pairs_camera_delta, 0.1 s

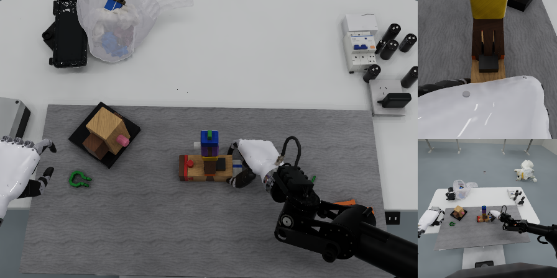R 46 66 957, -76 22 61, 2 -93 37, 50, tips -57 106 187, -62 177 204, -63 120 151, -83 124 141, -103 129 132. L -303 42 820, 50 -9 86, 19 -96 -21, 29, tips 36 113 188, 39 179 198, 43 127 147, 64 131 139, 85 135 132. Camera 977, 0 -36 -93

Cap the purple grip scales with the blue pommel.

R: position x=-1 y=+0 z=+2 rotation rx=-0.1 ry=+0.0 rz=+0.3 grip=-50 index index_x=+0 index_y=+0 index_z=+0 middle middle_x=+0 middle_y=+0 middle_z=+0 | L: position x=+0 y=+0 z=+0 rotation rx=+0.0 ry=+0.0 rz=-0.1 grip=+5 thumb thumb_x=+0 thumb_y=+1 thumb_z=+0 index index_x=+0 index_y=+0 index_z=+0 middle middle_x=+0 middle_y=+0 middle_z=+0
